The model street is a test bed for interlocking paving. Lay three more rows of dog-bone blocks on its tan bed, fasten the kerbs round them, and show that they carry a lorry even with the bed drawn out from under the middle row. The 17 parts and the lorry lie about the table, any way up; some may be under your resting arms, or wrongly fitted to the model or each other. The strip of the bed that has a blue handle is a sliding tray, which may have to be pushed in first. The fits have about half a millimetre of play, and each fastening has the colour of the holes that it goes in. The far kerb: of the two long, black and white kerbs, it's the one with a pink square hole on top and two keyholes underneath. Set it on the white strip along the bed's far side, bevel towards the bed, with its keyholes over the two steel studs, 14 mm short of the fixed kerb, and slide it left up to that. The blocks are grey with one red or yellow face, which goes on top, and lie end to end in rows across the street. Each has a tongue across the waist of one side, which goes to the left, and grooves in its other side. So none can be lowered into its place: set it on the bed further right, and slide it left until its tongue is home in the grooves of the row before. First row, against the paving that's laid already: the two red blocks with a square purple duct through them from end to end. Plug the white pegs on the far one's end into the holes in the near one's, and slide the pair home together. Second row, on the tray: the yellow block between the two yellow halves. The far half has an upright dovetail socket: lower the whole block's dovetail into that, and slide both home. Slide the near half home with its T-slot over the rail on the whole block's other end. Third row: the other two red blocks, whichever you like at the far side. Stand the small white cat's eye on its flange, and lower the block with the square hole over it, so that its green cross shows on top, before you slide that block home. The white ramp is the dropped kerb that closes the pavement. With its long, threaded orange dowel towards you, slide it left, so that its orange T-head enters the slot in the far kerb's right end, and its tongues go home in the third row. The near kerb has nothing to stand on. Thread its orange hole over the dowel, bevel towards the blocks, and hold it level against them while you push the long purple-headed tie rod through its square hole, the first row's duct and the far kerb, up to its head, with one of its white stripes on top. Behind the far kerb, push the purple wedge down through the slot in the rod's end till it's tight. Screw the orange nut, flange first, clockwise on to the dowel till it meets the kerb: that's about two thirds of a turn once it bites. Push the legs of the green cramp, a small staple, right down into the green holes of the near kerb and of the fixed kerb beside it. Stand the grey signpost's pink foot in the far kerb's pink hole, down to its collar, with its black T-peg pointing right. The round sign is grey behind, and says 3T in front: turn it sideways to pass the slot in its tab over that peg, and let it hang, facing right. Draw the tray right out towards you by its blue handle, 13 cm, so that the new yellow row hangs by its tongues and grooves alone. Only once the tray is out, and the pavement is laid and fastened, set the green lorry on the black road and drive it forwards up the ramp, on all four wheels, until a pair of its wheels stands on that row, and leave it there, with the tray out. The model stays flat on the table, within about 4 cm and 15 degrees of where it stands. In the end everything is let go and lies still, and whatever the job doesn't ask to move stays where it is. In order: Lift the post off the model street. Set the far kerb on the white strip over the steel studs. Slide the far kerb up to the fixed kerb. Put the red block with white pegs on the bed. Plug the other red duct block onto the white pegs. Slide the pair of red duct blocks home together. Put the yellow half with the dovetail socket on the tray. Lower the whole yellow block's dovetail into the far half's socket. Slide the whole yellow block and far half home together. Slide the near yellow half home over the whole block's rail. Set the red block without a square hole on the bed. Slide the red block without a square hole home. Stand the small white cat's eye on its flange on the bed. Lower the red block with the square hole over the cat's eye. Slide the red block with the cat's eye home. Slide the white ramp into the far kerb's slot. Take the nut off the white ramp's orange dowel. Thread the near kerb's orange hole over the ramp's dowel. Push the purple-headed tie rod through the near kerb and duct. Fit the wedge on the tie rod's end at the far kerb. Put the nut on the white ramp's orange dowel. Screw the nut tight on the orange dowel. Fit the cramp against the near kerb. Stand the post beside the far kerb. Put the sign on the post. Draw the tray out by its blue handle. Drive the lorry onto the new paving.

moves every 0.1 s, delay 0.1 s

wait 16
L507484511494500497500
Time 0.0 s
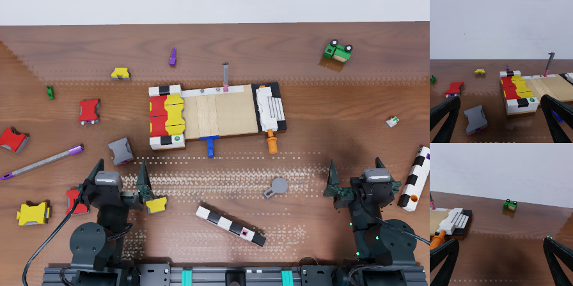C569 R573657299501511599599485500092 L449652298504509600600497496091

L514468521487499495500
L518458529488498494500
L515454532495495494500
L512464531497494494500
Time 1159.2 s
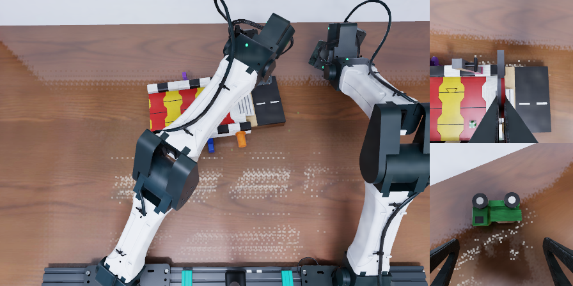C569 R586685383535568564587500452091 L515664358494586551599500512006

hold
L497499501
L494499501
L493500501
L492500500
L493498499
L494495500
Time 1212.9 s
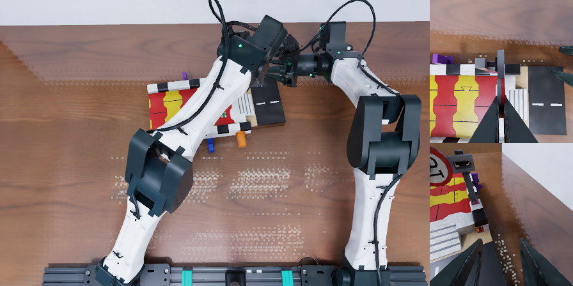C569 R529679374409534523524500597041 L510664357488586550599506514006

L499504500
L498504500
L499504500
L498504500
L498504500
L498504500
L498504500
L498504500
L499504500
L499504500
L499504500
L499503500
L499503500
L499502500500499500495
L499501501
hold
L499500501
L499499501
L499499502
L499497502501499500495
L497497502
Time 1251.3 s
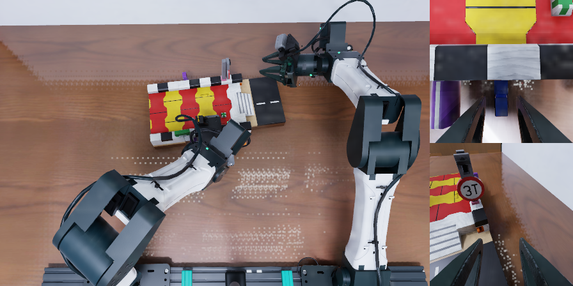C569 R529679374409534523524500597040 L494693319494586550599500512035

hold
L500501500500500500495
L500500501500499500495
L500500501500499500495
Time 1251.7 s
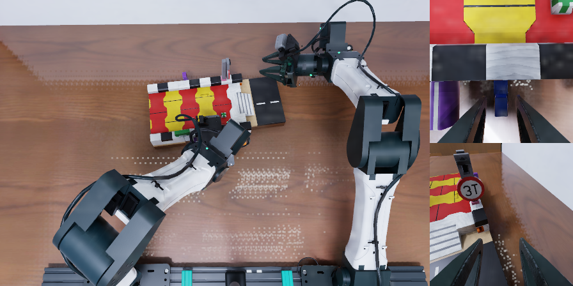C569 R529679374409534523524500597040 L494694319494586550599500512032

L500500500500499500495
L500499501500499500495
L500498501500499500495
L500498501500499499495
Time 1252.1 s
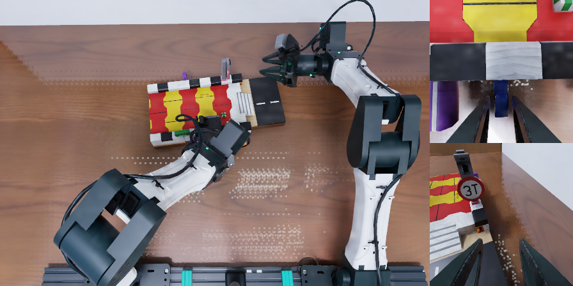C569 R529679374409534523524500597040 L494694319494587550599500512025

L500498501500499499495
L500498501500500500495
L501498501500500500495
L501498501500500500495
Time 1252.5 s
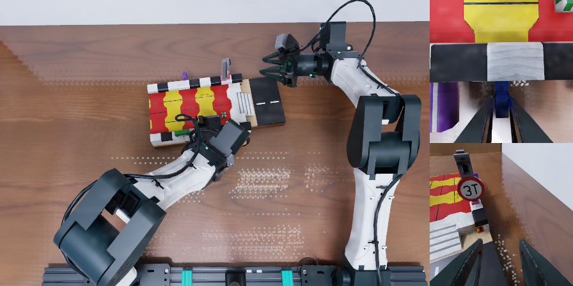C569 R529679374409534523524500597040 L494694319494587549599500512018

L501498501501499500495
L500498501501499500495
L500498501501499500495
L500498501501499500495
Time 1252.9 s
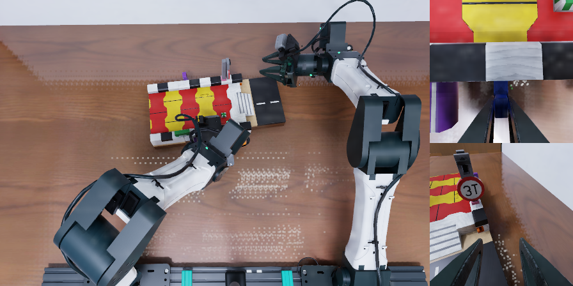C569 R529679374409534523524500597040 L494694319495587549599500512016

L501497496501500500509
L503496492
L503496489
L501495486
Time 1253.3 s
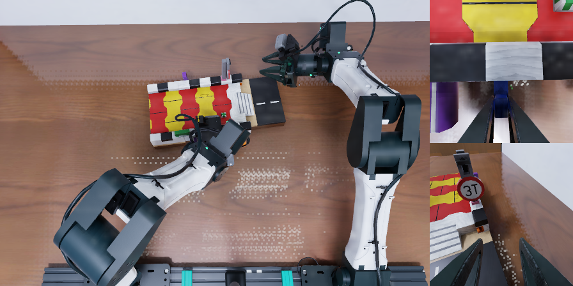C569 R529679374409534523524500597040 L494694319494587549599500512016

L502495481
L503495479
L503495478
L503495478
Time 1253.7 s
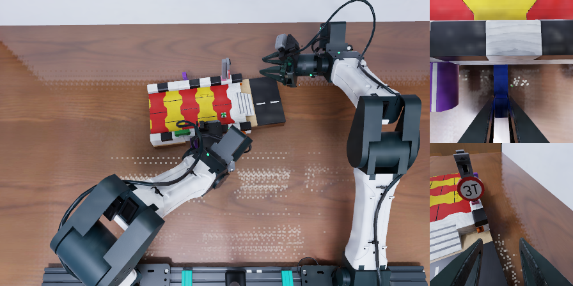C569 R529679374409534523524500597040 L495694315494586550599500512016

L502495483
L503495484
L503495484
L503495483
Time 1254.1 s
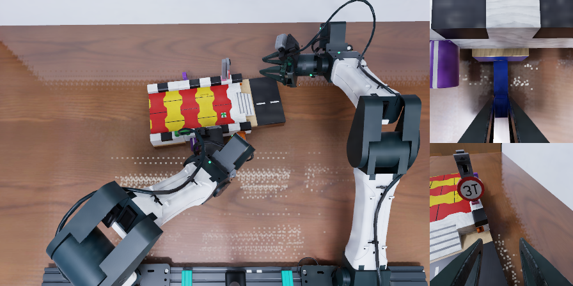C569 R529679374409534523524500597040 L495694312494586550599500512016

L502495486
L502495486
L503495486
L503495484
